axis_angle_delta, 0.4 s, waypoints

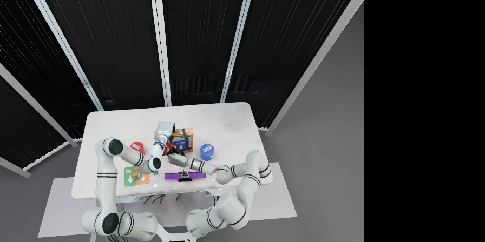R 400 -25 168, 83 6 -55, -7 100 1, 9, tips -14 100 103, -31 111 131, -29 87 77, -41 86 60, -60 81 55. L 465 -20 218, 6 -55 -84, 96 -21 21, 32, tips 17 93 114, 42 119 139, 36 84 80, 49 85 63, 64 81 53. Camera -121 -46 1233, 55 -2 -83, -6 -100 -1

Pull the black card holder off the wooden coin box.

right position: -1.0 -0.1 -0.2; rotation: -0.60 0.47 -0.65 0.7; gripper: 0.0; thumb: 0.0 0.0 0.0; index: 0.0 0.0 0.0
left position: -0.2 0.4 -0.6; rotation: 0.23 0.87 0.43 1.3; gripper: 2.9; thumb: 0.0 0.0 0.0; index: 0.0 0.0 0.0
